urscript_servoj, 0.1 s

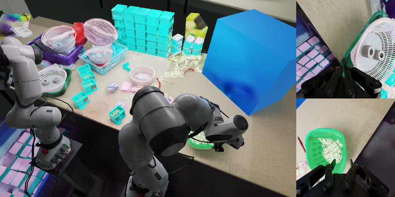R joints -26 -6 -20 -149 18 146 1, 337 -602 154, 20 10 -98, -87 -45 -22, 55. L joints 27 37 43 -114 -60 121 46, 291 809 66, 36 -19 -91, 80 -45 40, 7. Camera -258 -435 1117, 60 25 -76, 38 -92 0
servoj([-0.4532, -0.1063, -0.3464, -2.6076, 0.3225, 2.5466, 0.0168]) # right
rq_move(95) # right
servoj([0.4790, 0.6372, 0.7554, -1.9938, -1.0486, 2.1177, 0.8069]) # left
rq_move(235) # left

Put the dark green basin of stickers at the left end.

rq_move(97) # right
servoj([0.4992, 0.6411, 0.7449, -1.9878, -1.0409, 2.0950, 0.7949]) # left
rq_move(254) # left
